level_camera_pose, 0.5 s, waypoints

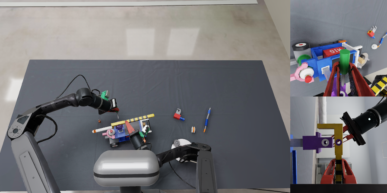R -78 961 323, -50 -2 87, 2 -100 -1, 12. L -138 978 401, 50 86 9, 84 -51 18, 12. Camera 1208, 2 89 45, 100 -2 0
R480740331450498587502400499012 L466745350550586509584449518012

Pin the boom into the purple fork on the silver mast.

R481742331450499587502400499000 L466745350550586509584449518000
